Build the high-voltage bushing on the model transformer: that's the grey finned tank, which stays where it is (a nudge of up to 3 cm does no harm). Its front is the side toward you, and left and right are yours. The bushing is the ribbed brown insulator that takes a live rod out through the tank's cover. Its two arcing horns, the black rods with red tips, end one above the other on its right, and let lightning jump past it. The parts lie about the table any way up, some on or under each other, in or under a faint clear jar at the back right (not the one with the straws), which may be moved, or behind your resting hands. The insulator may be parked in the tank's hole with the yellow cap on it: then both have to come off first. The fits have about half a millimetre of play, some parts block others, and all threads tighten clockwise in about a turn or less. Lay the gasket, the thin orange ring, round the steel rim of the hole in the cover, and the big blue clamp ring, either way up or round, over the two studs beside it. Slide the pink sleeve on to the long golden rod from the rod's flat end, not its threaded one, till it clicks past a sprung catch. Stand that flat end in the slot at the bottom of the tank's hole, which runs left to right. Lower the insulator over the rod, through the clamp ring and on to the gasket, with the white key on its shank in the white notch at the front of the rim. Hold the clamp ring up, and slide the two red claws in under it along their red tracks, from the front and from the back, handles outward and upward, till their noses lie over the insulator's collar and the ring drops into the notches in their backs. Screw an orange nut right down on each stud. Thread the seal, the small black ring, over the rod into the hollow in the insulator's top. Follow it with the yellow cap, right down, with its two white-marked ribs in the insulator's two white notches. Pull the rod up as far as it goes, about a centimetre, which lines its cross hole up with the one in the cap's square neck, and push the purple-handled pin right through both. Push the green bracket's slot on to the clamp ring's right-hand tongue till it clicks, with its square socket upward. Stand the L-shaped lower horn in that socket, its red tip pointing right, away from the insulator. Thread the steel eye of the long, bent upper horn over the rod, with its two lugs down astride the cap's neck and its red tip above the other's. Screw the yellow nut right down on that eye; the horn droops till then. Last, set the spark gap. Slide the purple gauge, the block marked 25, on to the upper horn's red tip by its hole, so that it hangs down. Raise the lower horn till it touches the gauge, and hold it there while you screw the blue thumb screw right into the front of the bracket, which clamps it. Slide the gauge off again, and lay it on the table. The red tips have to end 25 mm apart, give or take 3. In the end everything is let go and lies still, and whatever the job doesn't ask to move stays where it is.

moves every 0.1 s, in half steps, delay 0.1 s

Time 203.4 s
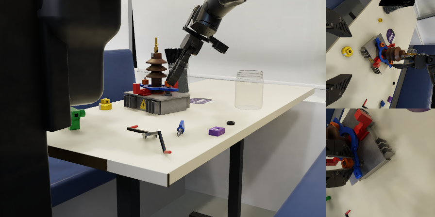C512 R508550590450587493511499401024e548472514 L427526596578562505507500400084e324466531

R501500497502546499490
R499500498503546501490
R499500498500546500490
R499502498500546500490
R499502498502546499490
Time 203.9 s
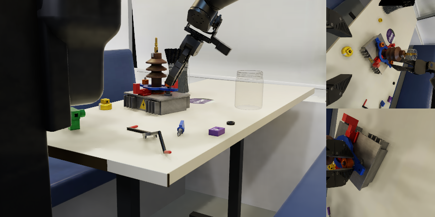C512 R508550590452586515468499405024e557468505 L427526596578562505507500400084e324466531

R500502500502546499490
R499502498502546499490
R497502499502546499490
R498502501501546502490
R498502501501546502490
